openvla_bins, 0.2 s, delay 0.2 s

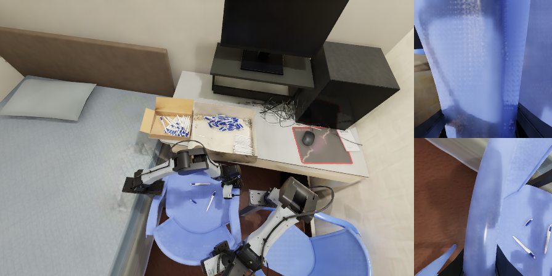R 24 500 741, -56 41 72, -33 -91 26, 17. L 177 308 1081, 51 61 60, -83 19 52, 56. Camera 1210, 2 -48 -87

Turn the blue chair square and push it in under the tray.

128 129 128 128 128 127 145 127 129 128 125 128 129 222
